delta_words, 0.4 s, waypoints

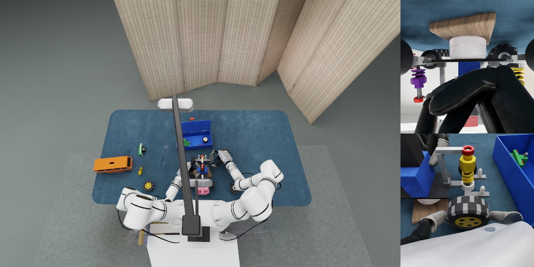R 72 1245 469, -82 58 -1, 0 2 100, 67, tips -4 81 139, -14 138 154, -14 79 81, -30 80 71, -46 83 61. L -22 1209 383, 95 30 3, -3 0 100, 30, tips 0 91 123, 20 121 148, 18 80 81, 34 81 71, 54 79 71. Camera 1288, -1 88 48, 100 1 0

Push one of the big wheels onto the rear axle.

R left 3 up 1 near 1 tipaway 0 close 39t500500500i500500500l500500500 L left 3 down 1 away 1 tipaway 0 close 30t500499501i500498500l500500500
